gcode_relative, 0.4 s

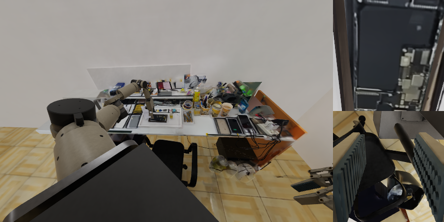R 404 -154 321, -23 24 -94, -97 -13 21, 30. L 479 661 47, 5 -6 -100, 74 68 0, 74. Base. Head 46 43. Camera 104 39 712, 49 57 -66, 72 -69 -7

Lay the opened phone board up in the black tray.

T1 G91 G1 X0.0 Y0.0 Z0.0 A0.0 B0.0 C0.0 S29.8
T2 G91 G1 X-40.9 Y-13.8 Z59.5 A0.0 B-0.1 C0.0 S75.6
